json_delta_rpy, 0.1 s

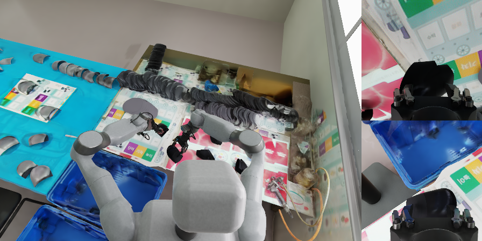R 486 59 122, -33 43 -84, 79 61 1, 66. L 653 164 132, 37 -35 -86, 69 72 1, 66. Camera -88 24 1332, 56 0 -83, 2 -100 1

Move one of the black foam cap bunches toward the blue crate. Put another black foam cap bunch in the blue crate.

{"right": {"position": {"x": 0.5, "y": -0.1, "z": -10.1}, "rotation": {"roll": 1.6, "pitch": 1.0, "yaw": -2.7}, "grip": 0.29}, "left": {"position": {"x": -14.4, "y": 3.7, "z": 0.3}, "rotation": {"roll": -0.2, "pitch": 0.0, "yaw": 0.7}, "grip": 0.29}}
